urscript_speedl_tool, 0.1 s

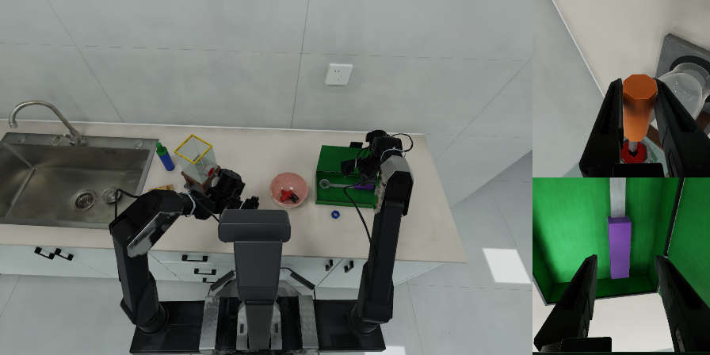R 380 902 553, 1 99 14, 8 -14 99, 41. L -91 837 472, 24 70 67, -39 71 -59, 22. Camera 981, 1 85 52, 100 -1 0

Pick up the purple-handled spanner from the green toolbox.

speedl(in_tool([0.006, 0.000, 0.069, -0.09, 0.01, 0.00]), a=5) # right
rq_move(167) # right
speedl(in_tool([-0.027, 0.001, 0.005, 0.00, -0.03, -0.02]), a=5) # left
rq_move(255) # left
